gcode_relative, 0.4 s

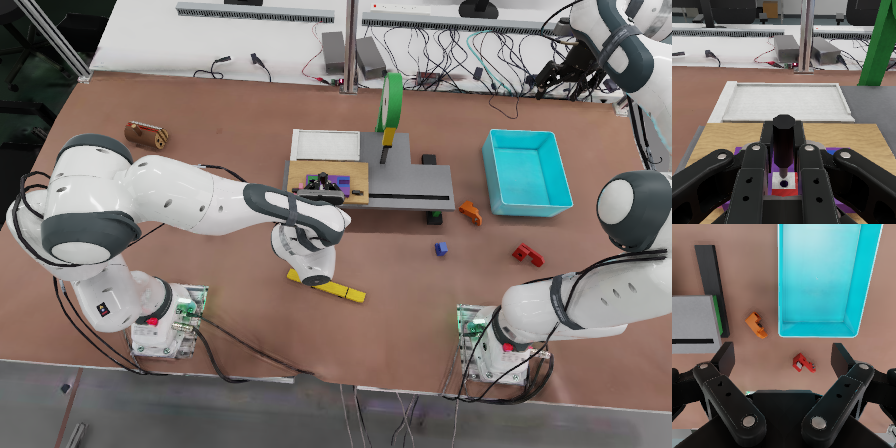R 549 -569 427, -8 -1 -100, 3 -100 0, 87. L 373 48 239, 97 4 -26, 4 -100 0, 17. Camera -163 -22 1113, 41 2 -91, 7 -100 1

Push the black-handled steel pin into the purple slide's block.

T1 G91 G1 X0.0 Y0.0 Z0.0 A0.0 B0.0 C0.0 S87.6
T2 G91 G1 X0.1 Y0.0 Z-7.0 A0.0 B0.0 C0.0 S0.0
